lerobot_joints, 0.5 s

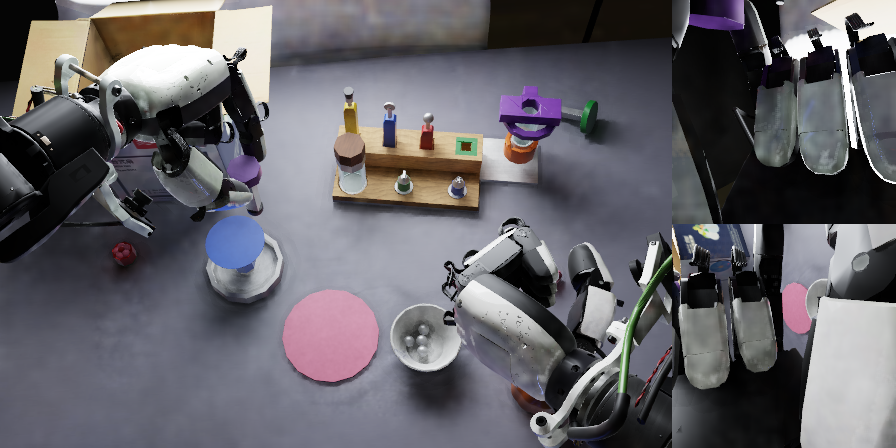R joints -50 -49 29 -155 -37 0, 409 -141 146, 64 -24 -73, -31 -95 4, 40, tips 39 104 69, 43 39 74, 22 73 5, 37 71 -9, 48 71 -25. L joints 9 -51 59 32 13 8, 471 117 184, -20 -84 -50, 98 -22 -1, 26, tips 45 -96 70, 44 -44 73, 22 -72 11, 34 -72 -3, 47 -70 -18. Camera 136 -7 712, 47 7 -88, 1 -100 -8
{"right_j1.pos": -49.6, "right_j2.pos": -48.6, "right_j3.pos": 29.1, "right_j4.pos": -155.1, "right_j5.pos": -36.7, "right_j6.pos": -0.1, "right_grip.pos": 43, "right_thumb_x.pos": 39.4, "right_thumb_y.pos": 103.6, "right_thumb_z.pos": 68.9, "right_index_x.pos": 42.9, "right_index_y.pos": 39.4, "right_index_z.pos": 74.1, "right_middle_x.pos": 22.1, "right_middle_y.pos": 73.5, "right_middle_z.pos": 4.7, "right_ring_x.pos": 36.7, "right_ring_y.pos": 71.4, "right_ring_z.pos": -9.1, "right_little_x.pos": 48.3, "right_little_y.pos": 70.5, "right_little_z.pos": -25.3, "left_j1.pos": 8.7, "left_j2.pos": -50.6, "left_j3.pos": 58.9, "left_j4.pos": 32.0, "left_j5.pos": 13.0, "left_j6.pos": 7.6, "left_grip.pos": 28, "left_thumb_x.pos": 44.6, "left_thumb_y.pos": -96.4, "left_thumb_z.pos": 69.5, "left_index_x.pos": 44.1, "left_index_y.pos": -43.8, "left_index_z.pos": 72.6, "left_middle_x.pos": 21.9, "left_middle_y.pos": -72.3, "left_middle_z.pos": 10.9, "left_ring_x.pos": 34.5, "left_ring_y.pos": -71.7, "left_ring_z.pos": -3.3, "left_little_x.pos": 47.1, "left_little_y.pos": -70.1, "left_little_z.pos": -18.2}

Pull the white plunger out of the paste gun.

{"right_j1.pos": -49.6, "right_j2.pos": -48.6, "right_j3.pos": 29.1, "right_j4.pos": -155.1, "right_j5.pos": -36.7, "right_j6.pos": -0.1, "right_grip.pos": 49, "right_thumb_x.pos": 39.4, "right_thumb_y.pos": 103.3, "right_thumb_z.pos": 68.9, "right_index_x.pos": 42.9, "right_index_y.pos": 39.7, "right_index_z.pos": 74.0, "right_middle_x.pos": 22.1, "right_middle_y.pos": 73.5, "right_middle_z.pos": 4.7, "right_ring_x.pos": 36.7, "right_ring_y.pos": 71.4, "right_ring_z.pos": -9.1, "right_little_x.pos": 48.3, "right_little_y.pos": 70.5, "right_little_z.pos": -25.4, "left_j1.pos": 19.0, "left_j2.pos": -40.7, "left_j3.pos": 53.7, "left_j4.pos": 26.2, "left_j5.pos": 1.0, "left_j6.pos": 11.3, "left_grip.pos": 14, "left_thumb_x.pos": 44.6, "left_thumb_y.pos": -96.6, "left_thumb_z.pos": 69.6, "left_index_x.pos": 44.1, "left_index_y.pos": -43.8, "left_index_z.pos": 72.6, "left_middle_x.pos": 21.9, "left_middle_y.pos": -72.3, "left_middle_z.pos": 10.9, "left_ring_x.pos": 34.4, "left_ring_y.pos": -71.7, "left_ring_z.pos": -3.3, "left_little_x.pos": 47.0, "left_little_y.pos": -70.1, "left_little_z.pos": -18.2}
